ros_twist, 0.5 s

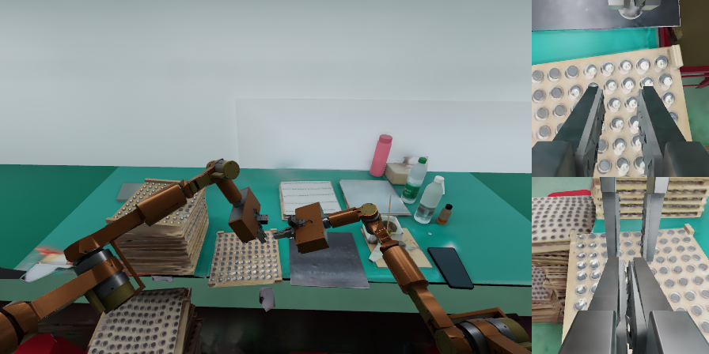R 736 -36 154, 7 90 -42, 100 -7 1, 0. L 744 13 138, -4 -46 -89, -100 7 1, 14. Base. Camera 158 0 742, 84 0 -54, 1 -100 0

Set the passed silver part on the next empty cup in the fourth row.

right_twist: {linear: {x: 0.002, y: 0.013, z: 0.000}, angular: {x: 0.00, y: 0.00, z: 0.00}}
right_gripper: {position: 0.000}
left_twist: {linear: {x: -0.007, y: -0.017, z: 0.005}, angular: {x: 0.00, y: 0.00, z: -0.01}}
left_gripper: {position: 0.013}
cmd_vel: {linear: {x: 0.000, y: 0.000}, angular: {z: 0.000}}
